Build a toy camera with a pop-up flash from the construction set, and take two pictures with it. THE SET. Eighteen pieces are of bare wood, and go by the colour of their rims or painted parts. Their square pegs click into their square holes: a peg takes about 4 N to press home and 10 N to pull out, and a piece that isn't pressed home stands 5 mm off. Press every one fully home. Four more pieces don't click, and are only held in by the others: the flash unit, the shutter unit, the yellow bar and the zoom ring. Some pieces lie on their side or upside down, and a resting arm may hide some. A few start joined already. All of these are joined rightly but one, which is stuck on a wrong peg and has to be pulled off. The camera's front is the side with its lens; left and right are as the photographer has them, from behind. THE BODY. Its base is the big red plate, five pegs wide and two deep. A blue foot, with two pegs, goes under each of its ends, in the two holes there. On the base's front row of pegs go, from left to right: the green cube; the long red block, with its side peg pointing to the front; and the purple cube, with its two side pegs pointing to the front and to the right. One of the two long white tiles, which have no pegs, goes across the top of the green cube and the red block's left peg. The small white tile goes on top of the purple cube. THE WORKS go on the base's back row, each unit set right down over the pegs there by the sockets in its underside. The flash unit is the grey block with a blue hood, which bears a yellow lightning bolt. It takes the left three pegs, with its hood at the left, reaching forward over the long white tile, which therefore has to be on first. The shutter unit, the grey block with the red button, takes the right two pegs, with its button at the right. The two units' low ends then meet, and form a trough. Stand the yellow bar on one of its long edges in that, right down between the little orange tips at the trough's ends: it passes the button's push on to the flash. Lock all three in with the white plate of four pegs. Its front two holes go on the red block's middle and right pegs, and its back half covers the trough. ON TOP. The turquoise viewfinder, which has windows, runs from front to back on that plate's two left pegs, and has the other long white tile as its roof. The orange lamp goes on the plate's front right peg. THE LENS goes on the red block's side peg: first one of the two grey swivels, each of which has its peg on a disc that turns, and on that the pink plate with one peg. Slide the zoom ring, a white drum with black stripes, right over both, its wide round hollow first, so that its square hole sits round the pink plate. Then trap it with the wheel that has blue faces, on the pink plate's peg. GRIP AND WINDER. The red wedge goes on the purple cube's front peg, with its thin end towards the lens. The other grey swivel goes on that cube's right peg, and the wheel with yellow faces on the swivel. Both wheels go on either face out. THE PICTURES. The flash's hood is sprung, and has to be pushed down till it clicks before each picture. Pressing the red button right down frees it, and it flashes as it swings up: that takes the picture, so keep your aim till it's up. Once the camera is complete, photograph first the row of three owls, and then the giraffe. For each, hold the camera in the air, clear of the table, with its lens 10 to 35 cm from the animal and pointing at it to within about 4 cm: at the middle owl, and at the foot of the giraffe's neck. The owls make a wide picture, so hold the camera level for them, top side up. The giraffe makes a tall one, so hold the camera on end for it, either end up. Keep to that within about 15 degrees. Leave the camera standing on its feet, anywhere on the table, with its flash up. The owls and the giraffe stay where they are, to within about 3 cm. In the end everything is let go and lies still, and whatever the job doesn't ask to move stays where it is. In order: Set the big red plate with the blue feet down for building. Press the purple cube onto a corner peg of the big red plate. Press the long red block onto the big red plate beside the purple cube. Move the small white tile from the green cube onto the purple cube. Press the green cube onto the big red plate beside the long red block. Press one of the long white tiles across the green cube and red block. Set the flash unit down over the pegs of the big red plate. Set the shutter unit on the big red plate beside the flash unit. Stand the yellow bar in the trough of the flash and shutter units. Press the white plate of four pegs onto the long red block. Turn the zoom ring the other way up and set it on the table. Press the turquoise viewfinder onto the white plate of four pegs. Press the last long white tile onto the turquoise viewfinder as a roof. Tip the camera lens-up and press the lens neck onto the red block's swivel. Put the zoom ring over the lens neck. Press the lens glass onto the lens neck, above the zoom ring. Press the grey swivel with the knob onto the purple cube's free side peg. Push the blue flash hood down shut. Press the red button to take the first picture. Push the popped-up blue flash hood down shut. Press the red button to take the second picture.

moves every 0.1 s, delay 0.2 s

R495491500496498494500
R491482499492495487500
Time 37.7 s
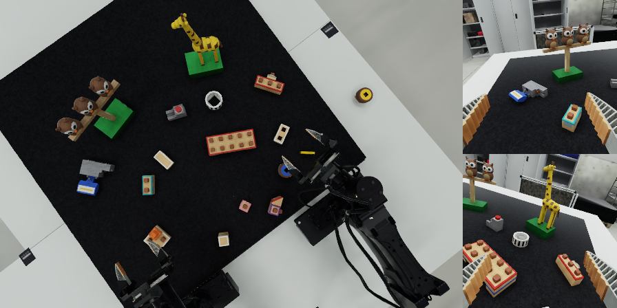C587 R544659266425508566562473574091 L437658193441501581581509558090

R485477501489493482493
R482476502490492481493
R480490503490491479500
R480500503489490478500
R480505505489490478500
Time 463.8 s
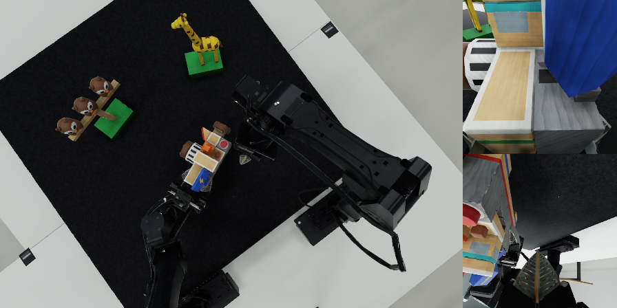C587 R507660252466579450591516463000 L476679243548529583586499450062

R469488492517513494500 L498498501
R468486489517513496500 L499498501
R475488496514510499500
R477488499512511501500
R479490500510510502500
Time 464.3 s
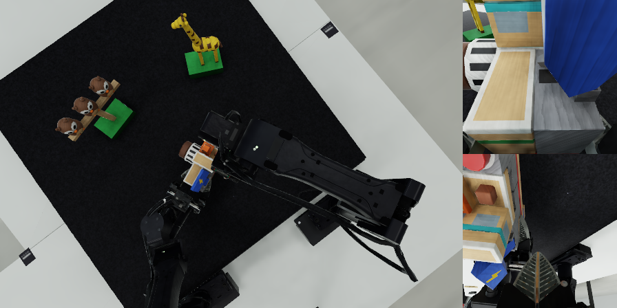C587 R496655242472590466590512458000 L475679243547529583587500450062

R477489499510509503500
R477488496509507504500
R480491500508506504500
R482494503507506503500
R482497505506505503500
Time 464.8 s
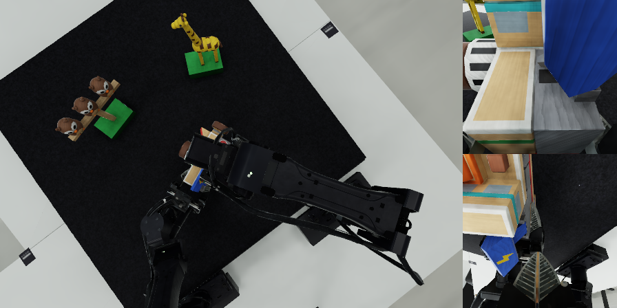C587 R491652238470592475586515452000 L475679243547529583587500450062

R481498504506504504500
R481501503506503503500
R481503503506503503500
R482503503505503503500
R484503504504502503500
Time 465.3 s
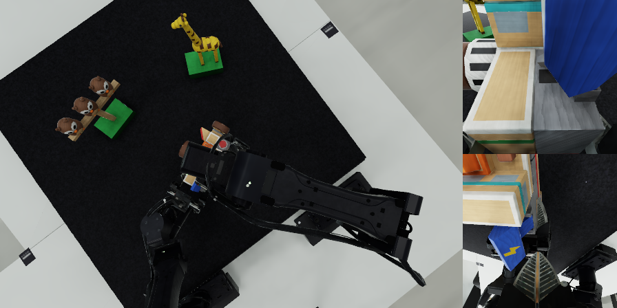C587 R488651237468593480584518448000 L475679243547529583587501450062

R486504505504502502500
R488504505504501501500
R488504505503501501500
R489504504503501501500
R489504504503501501500
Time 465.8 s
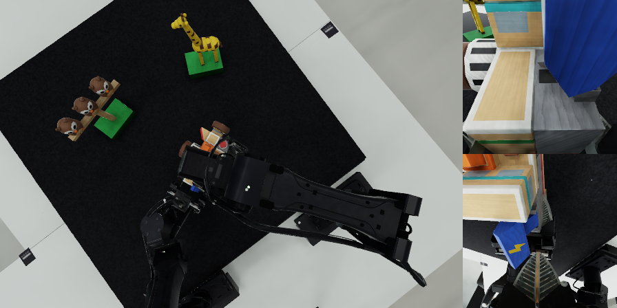C587 R487651237466592482583520447000 L475679243547529583587501450062

R490504504503500501500
R493503503
R496501502
hold
hold
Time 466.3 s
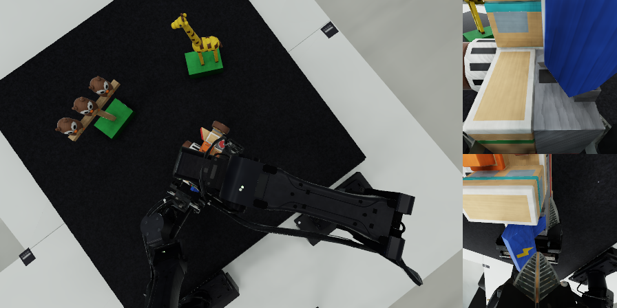C587 R484652238466593484582521447000 L475679243547529583587501450062

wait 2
R494504503499499501500
R487509506499497503500
R481512510499497502500
R479513512499498502500
R480512512
